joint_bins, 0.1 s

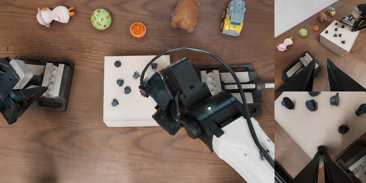R joints 31 88 60 -43 -7 -18, 277 -62 117, 22 26 -94, 77 -64 0, 10. L joints 19 75 55 -46 48 58, 303 227 203, 52 -60 -61, -75 -66 0, 27. Camera 151 -2 712, 27 1 -96, 3 -100 -1

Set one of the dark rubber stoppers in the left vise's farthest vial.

128 127 133 123 128 128 15 128 128 128 128 128 128 78
